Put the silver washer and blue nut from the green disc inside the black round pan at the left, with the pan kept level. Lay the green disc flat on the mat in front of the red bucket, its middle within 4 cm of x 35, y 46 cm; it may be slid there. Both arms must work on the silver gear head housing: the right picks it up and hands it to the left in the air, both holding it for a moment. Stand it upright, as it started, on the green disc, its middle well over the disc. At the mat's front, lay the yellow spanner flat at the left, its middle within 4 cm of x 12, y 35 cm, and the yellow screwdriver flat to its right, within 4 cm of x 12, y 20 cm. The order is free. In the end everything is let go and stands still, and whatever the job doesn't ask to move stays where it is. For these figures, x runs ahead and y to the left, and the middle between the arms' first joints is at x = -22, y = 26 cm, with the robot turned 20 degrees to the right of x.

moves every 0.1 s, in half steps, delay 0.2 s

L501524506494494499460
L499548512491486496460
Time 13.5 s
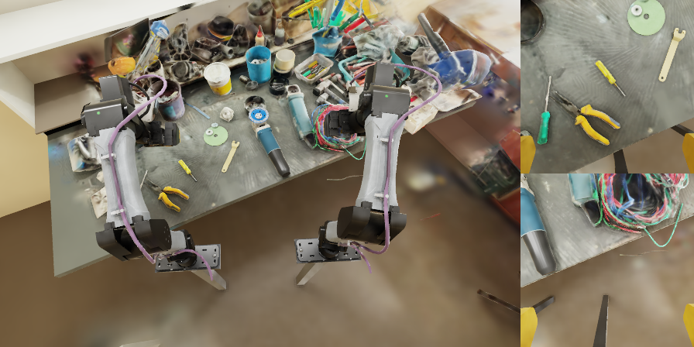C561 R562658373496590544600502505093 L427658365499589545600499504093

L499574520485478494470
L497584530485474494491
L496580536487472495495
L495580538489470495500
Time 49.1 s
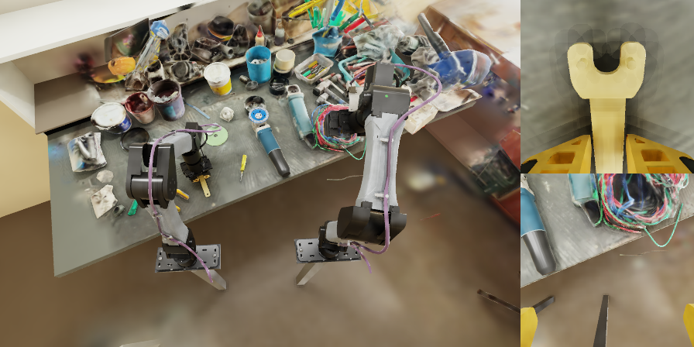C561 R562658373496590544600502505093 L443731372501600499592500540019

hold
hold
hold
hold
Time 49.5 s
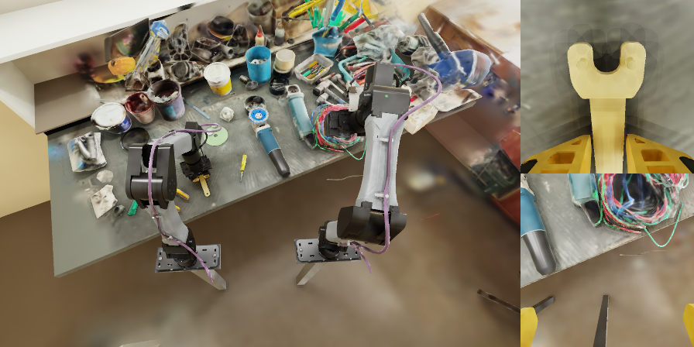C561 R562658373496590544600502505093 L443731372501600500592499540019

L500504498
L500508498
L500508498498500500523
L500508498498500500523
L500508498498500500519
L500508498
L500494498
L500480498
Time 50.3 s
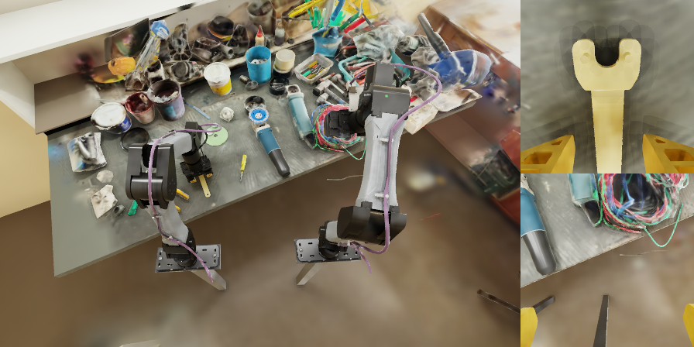C561 R562658373496590544600502505093 L443731372501600500592499540040

L501448506500502500500
L502424509
L502430533504506501514
L505454550505510503514
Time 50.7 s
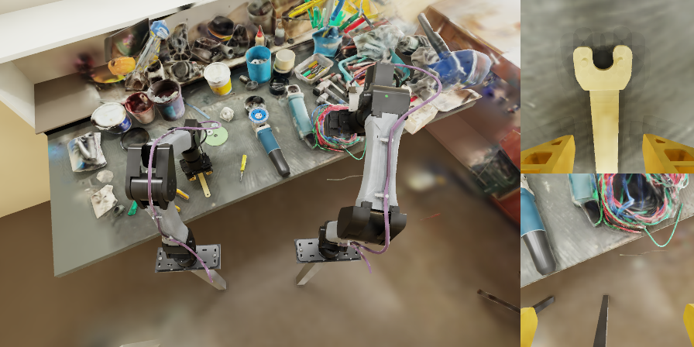C561 R562658373496590544600502505093 L443727374501600502592499540040

L506480555505514505508
L506508561503516507500
L507526565503518507500
L509534574504520507500
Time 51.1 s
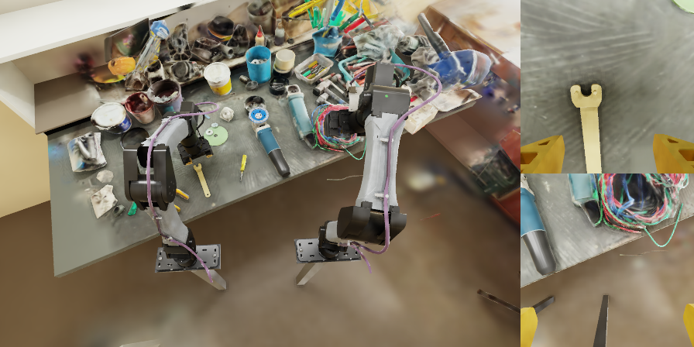C561 R562658373496590544600502505093 L443715385500599512592495538054

L511528558505518505500
L511524568509518506500
L512524581513520505500
L513526600517522506500
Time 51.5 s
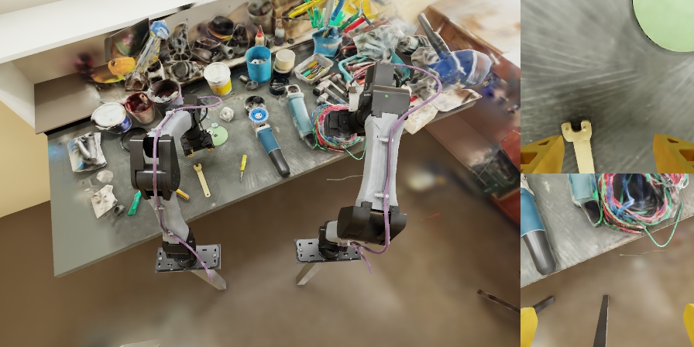C561 R562658373496590544600502505093 L443717394498599514594497533054

L514528579513518505500
L515528575513518507500
L514526571513518507500
L513526575515518506500
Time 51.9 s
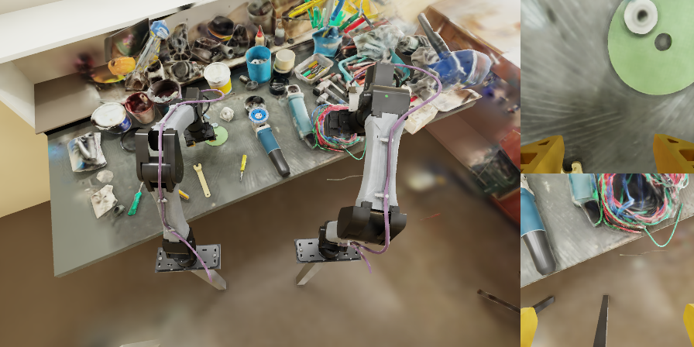C561 R562658373496590544600502505093 L443718405497598520596497527054

L513528569513516505500
L513528559511514505500
L512526544507510504500
L514526538507510504500
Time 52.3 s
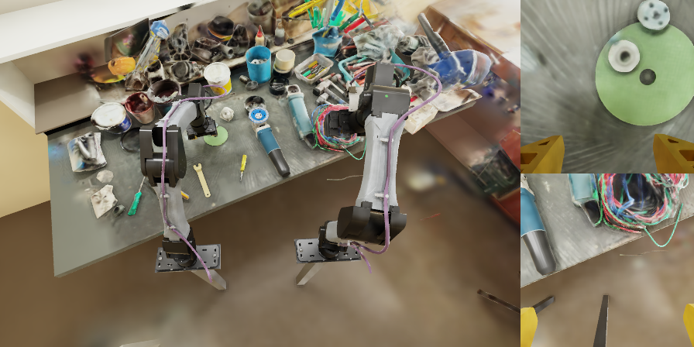C561 R562658373496590544600502505093 L444718414496596526598498522054

L512526536505510503500
L513526540505510503500
L513528540505510503500
L512528536505510503500
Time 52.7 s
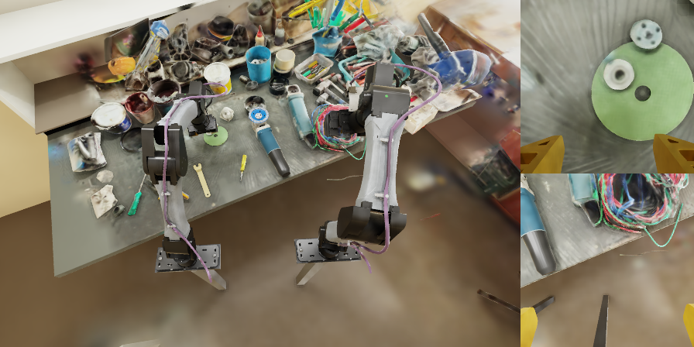C561 R562658373496590544600502505093 L444718417496596529598498520054

L513530534505510503500
L513528532506510501500
L514528530506508501500
L513526524504508501500
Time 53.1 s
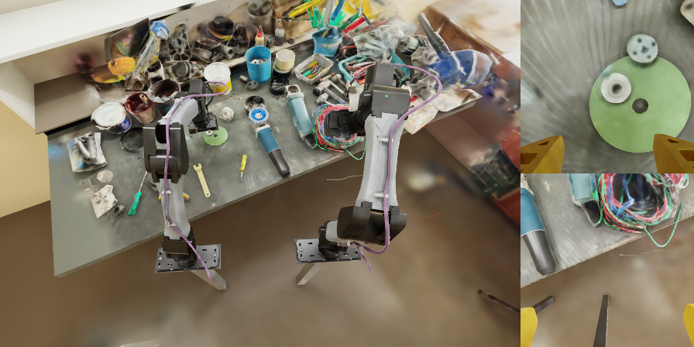C561 R562658373496590544600502505093 L444718420496595530598499518054

L513526522504508501500
L513526522504506501500
L514528520504506501500
L512524517
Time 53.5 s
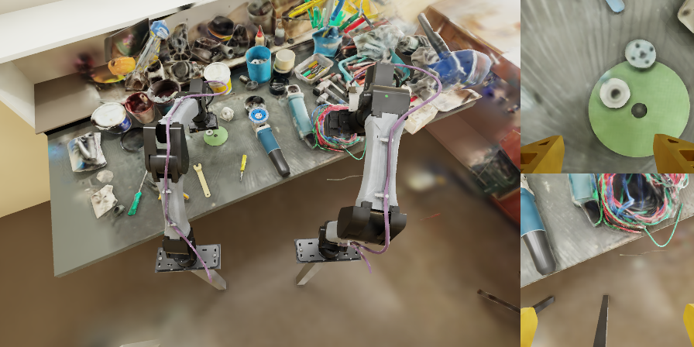C561 R562658373496590544600502505093 L444719421496595531599499517054

L508514510
L503504507
L499498504
hold
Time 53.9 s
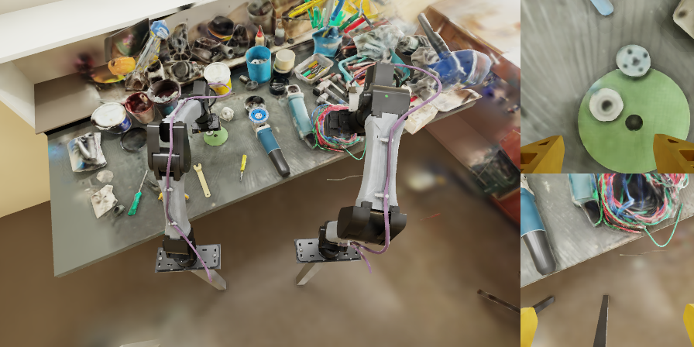C561 R562658373496590544600502505093 L446722423496595532599499514054

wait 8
L497512505
L493524513
L495524513
L495526513
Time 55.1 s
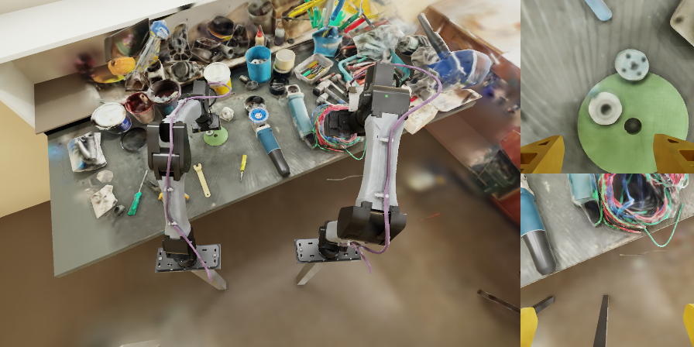C561 R562658373496590544600502505093 L446722424496594533599499514054

L497524514
L497514514
L497518512
L498518510
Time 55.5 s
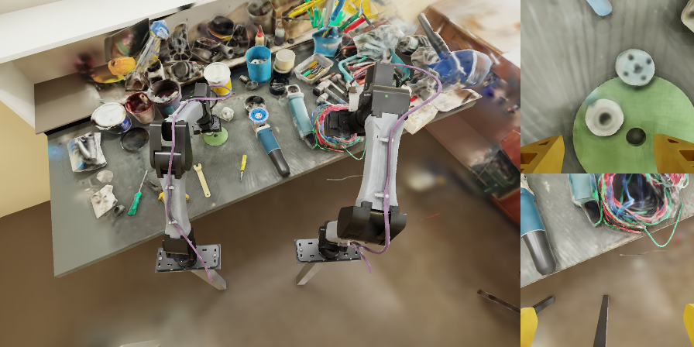C561 R562658373496590544600502505093 L446726425496595532599499514054

L496518507
L497522503
L498524500
L499524498
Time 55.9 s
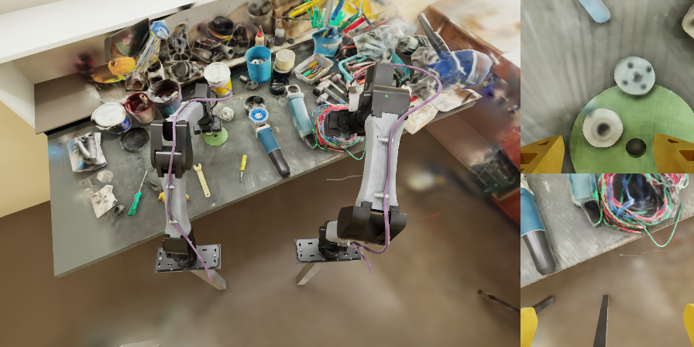C561 R562658373496590544600502505093 L446728426496594533599499514054

L497528495
L496530493
L496530491
L497530487494500501500
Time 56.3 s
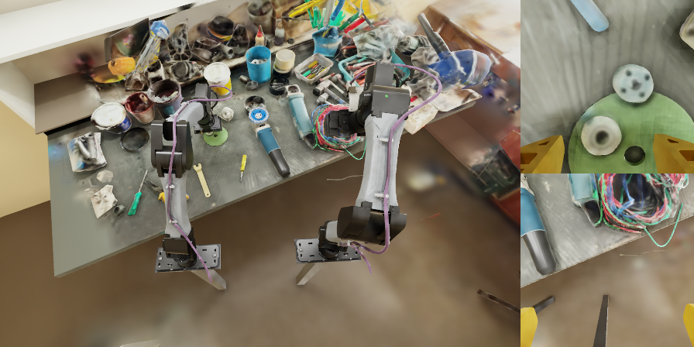C561 R562658373496590544600502505093 L446728428497594535599499514054

L497530487494500501500
L497528487
L495526486
L495526486
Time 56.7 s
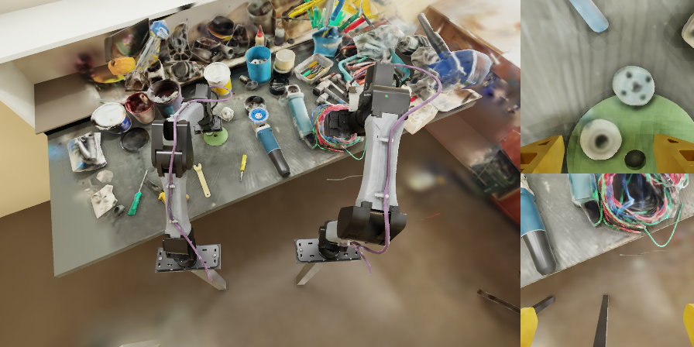C561 R562658373496590544600502505093 L446729428497594535599499514054

L495524488
L496522489
L497514493
L499506496
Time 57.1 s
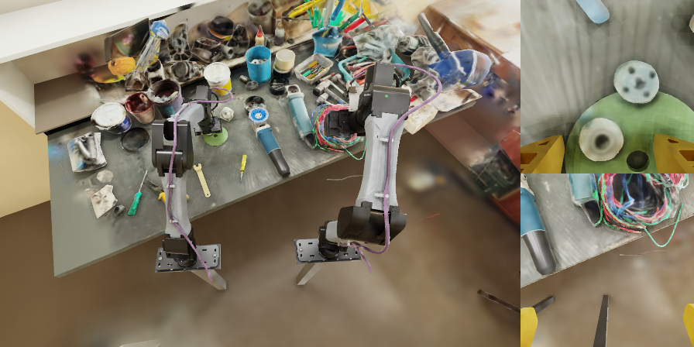C561 R562658373496590544600502505093 L446731427496594533599499514054

L499506496
L499506496
L499506496
L499506496
L499504496
L499504496
L499504496
L499504496
L499504496
L499504496498500500460
L499504496498500500460
L499506494496500499465
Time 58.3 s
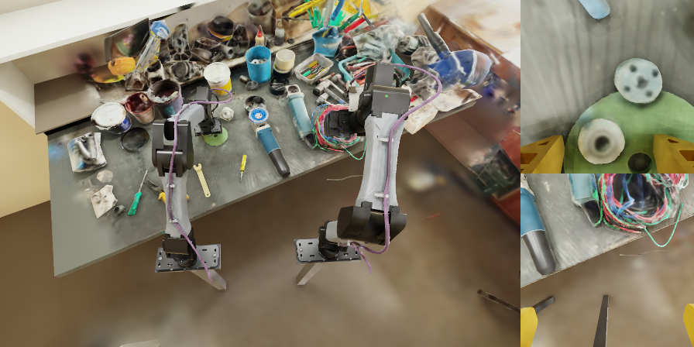C561 R562658373496590544600502505093 L446731427496594533599499514045

L500506492496500499474
L500506492496500499474
L500504492496500499474
L500490492
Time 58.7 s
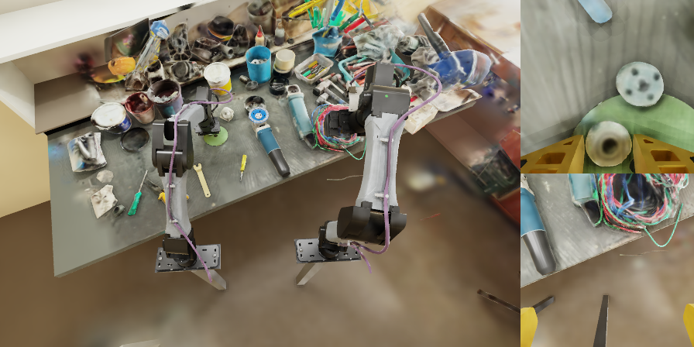C561 R562658373496590544600502505093 L446731427496594534599500514028

L500474492
L492442492
L485410494
L457402490502492500490
L435398495508486500490
L418396497516482500490
L412400498520480501490
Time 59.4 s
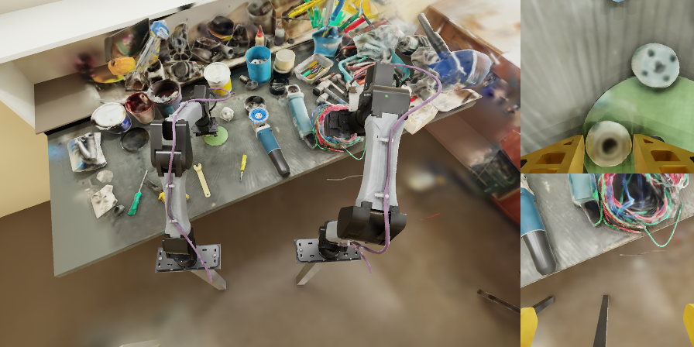C561 R562658373496590544600502505093 L442730424495596528599501516028

L413412494520480503490
L415424496520480503490
L439432504519486505490
L436432512523486506490
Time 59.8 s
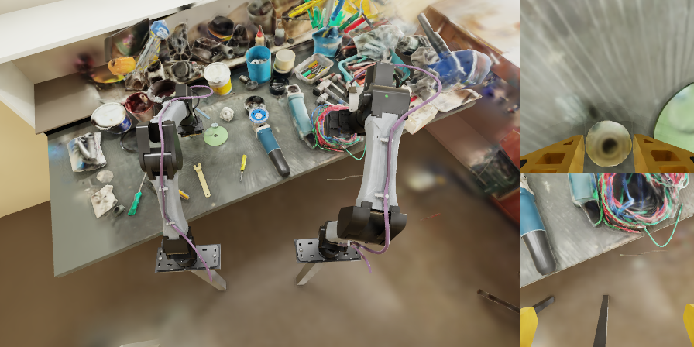C561 R562658373496590544600502505093 L428725420491596527596501527028

L430426516527486506490
L413422519529482507490
L425420523529484507490
L422420525529484509490
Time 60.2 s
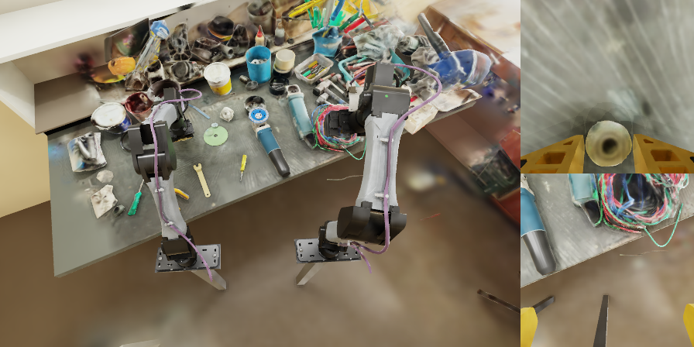C561 R562658373496590544600502505093 L418727416489596525594502534028

L422424525529484509490
L412424524528482511490
L424426525526486510490
L419428528526484510490
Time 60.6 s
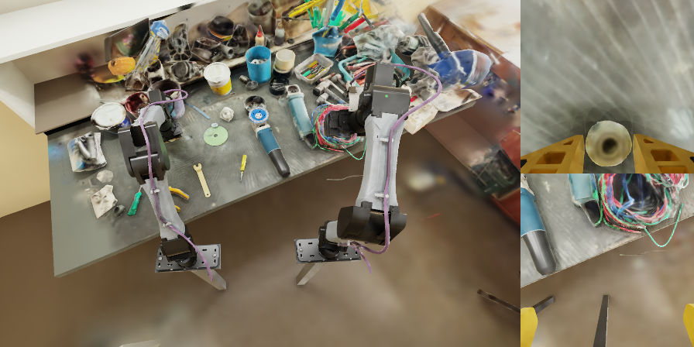C561 R562658373496590544600502505093 L407726415486596526590501543028

L416428534526484512490
L403430539526482512490
L414432543526486512490
L411444545522484513490
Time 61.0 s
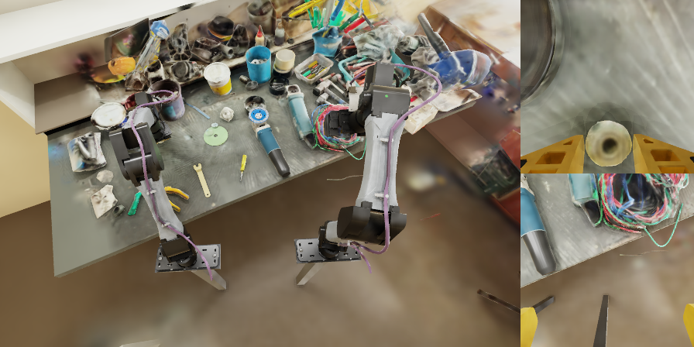C561 R562658373496590544600502505093 L396725413483595527586501551028

L414458541518484510490
L406460542518484512490
L417458530516484510490
L427464524514486510490
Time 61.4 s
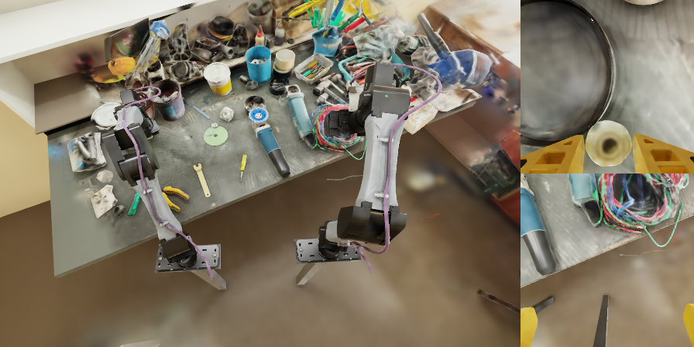C561 R562658373496590544600502505093 L384724417479593531582499557028

L439470525514488510490
L446476528512490509490
L448478527512490509490
L452470530514492511490
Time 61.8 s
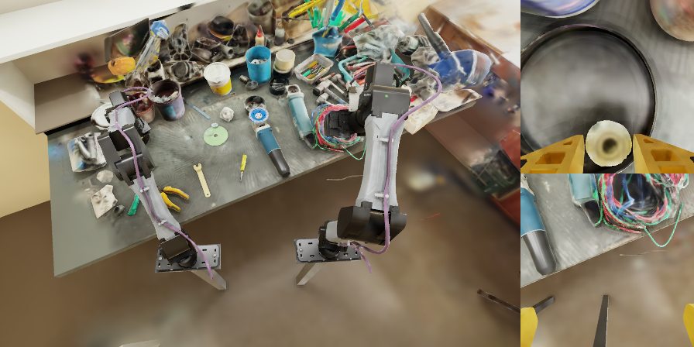C561 R562658373496590544600502505093 L375726417477592531578499562028

L459466527514494511490
L464462529516496512490
L466462533518496512490
L467464533518496512490
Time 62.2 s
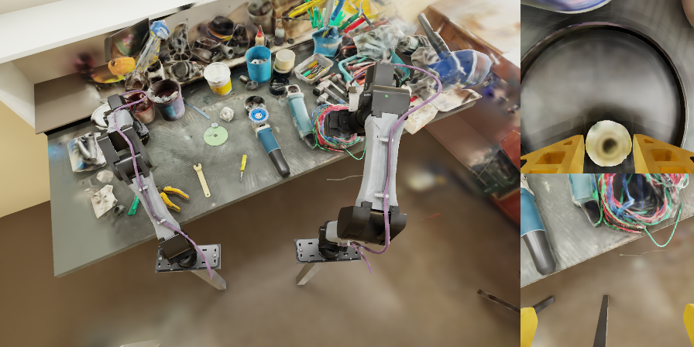C561 R562658373496590544600502505093 L372730416477593529577500564028

L470470532516496512490
L473476529514496511490
L473474527514496511490
L475470527514496511490
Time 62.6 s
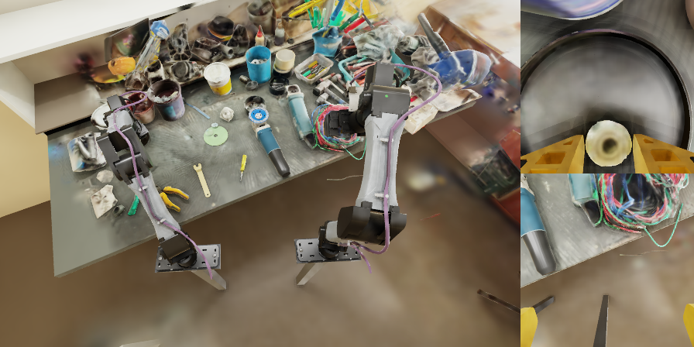C561 R562658373496590544600502505093 L371730417476592530577499564028

L476466525514496511490
L476468523512496509490
L477468521512496509490
L477468521512496509490
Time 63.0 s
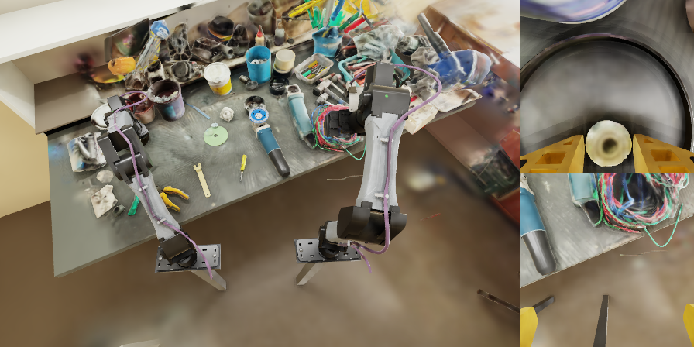C561 R562658373496590544600502505093 L370731418475592531577499564028

L479468520510496509490
L484470517508498508490
L488474516509498506490
L491478512507500504490
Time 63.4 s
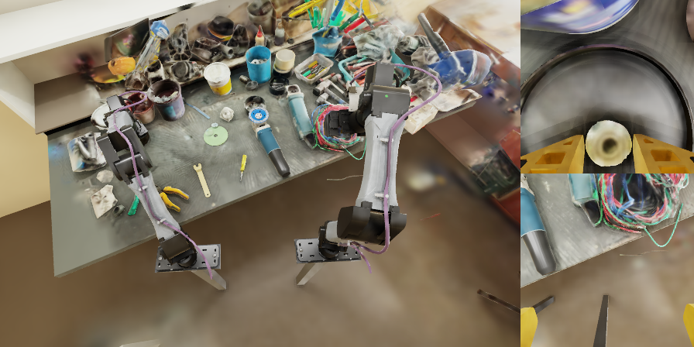C561 R562658373496590544600502505093 L369730419473591532576499565028

L496484507
L497486503
L500488502
L500490502
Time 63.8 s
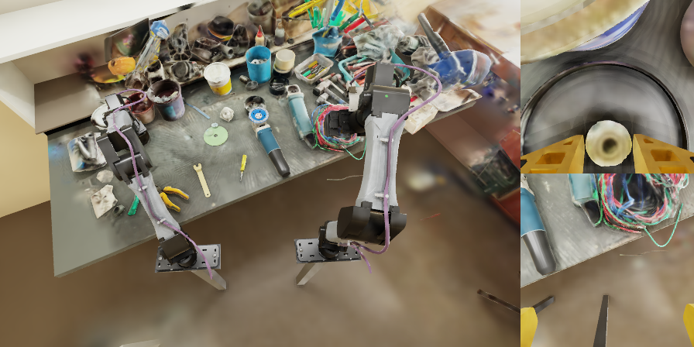C561 R562658373496590544600502505093 L367728420472590534576499565028

L501490502
L501492502
L502494500
L502494500
L502494500
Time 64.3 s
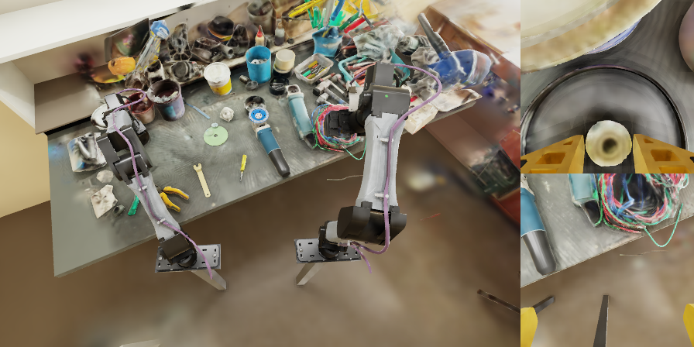C561 R562658373496590544600502505093 L367728420471589535576499565028

L502494500
L502494500
L502494500
L502494500
L502494499
L502494500
L500496498
L500502498
L500508498
L499514498
L499520498
L499520498
L499520496
L501522494498500500514
L501524494498500500512
L504524493496500499510
